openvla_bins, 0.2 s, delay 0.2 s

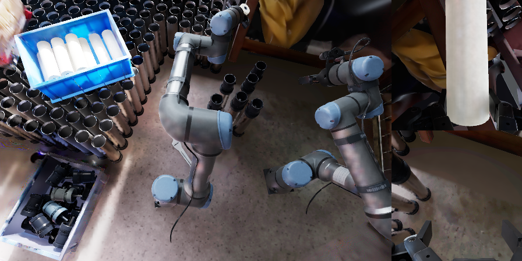R 502 -218 978, -10 -9 99, 99 -10 9, 87. L 220 -558 1035, 42 -54 73, -66 -73 -16, 52. Camera 931, 7 -35 -93

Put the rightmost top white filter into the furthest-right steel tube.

128 128 128 128 128 128 254 132 129 130 128 128 128 34
